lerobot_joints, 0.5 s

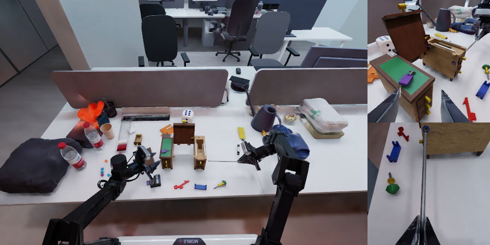R joints -18 127 105 -89 -47 -113, 385 -294 99, -3 77 -64, 100 -4 -9, 5. L joints -4 77 36 25 45 15, 359 149 183, 60 -77 -21, -79 -61 -1, 50. Camera -57 29 865, 69 -2 -72, -2 -100 1
{"right_j1.pos": -18.0, "right_j2.pos": 126.8, "right_j3.pos": 105.0, "right_j4.pos": -89.0, "right_j5.pos": -46.9, "right_j6.pos": -113.3, "right_grip.pos": 6, "left_j1.pos": -4.4, "left_j2.pos": 76.8, "left_j3.pos": 35.6, "left_j4.pos": 25.4, "left_j5.pos": 45.5, "left_j6.pos": 14.6, "left_grip.pos": 56}

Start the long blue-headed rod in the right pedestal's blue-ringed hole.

{"right_j1.pos": -17.1, "right_j2.pos": 125.7, "right_j3.pos": 103.2, "right_j4.pos": -87.0, "right_j5.pos": -47.3, "right_j6.pos": -111.2, "right_grip.pos": 0, "left_j1.pos": -4.4, "left_j2.pos": 76.8, "left_j3.pos": 35.6, "left_j4.pos": 25.4, "left_j5.pos": 45.5, "left_j6.pos": 14.6, "left_grip.pos": 57}
